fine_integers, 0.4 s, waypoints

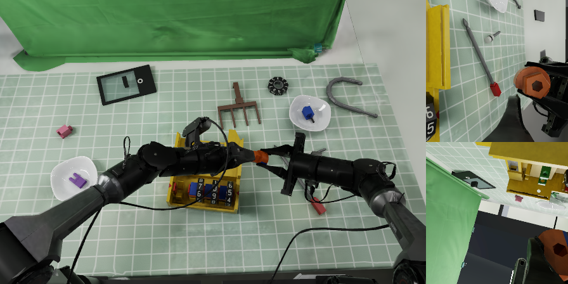R 287 -126 177, 37 83 -43, -92 27 -27, 29. L 275 -66 209, 27 -82 -50, -7 -54 84, 52. Camera -1 -1 860, 44 0 -90, 0 -100 0
28702,-12642,17707,-13610,15355,5383,2939,27544,-6558,20929,21150,798,3317,5170

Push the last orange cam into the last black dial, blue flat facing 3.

33380,-14157,16077,-17281,12161,2894,0,27030,8755,20438,24752,1175,5987,5282
